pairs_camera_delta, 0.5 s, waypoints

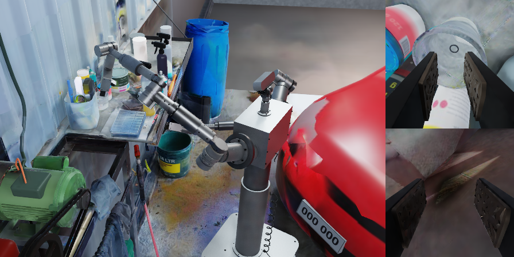R -236 -34 2234, -88 -19 -44, 44 6 -90, 44. L -468 -189 1996, -33 64 69, 9 75 -66, 23. Base. Camera 1062, 0 -83 -56

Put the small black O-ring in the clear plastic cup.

R: position x=+0 y=+0 z=+0 rotation rx=-0.3 ry=+0.1 rz=-0.1 grip=+1 | L: position x=+9 y=-22 z=-24 rotation rx=+0.2 ry=+0.0 rz=-0.2 grip=-1 | base forward=+0 left=+0 turn_left=+0.0
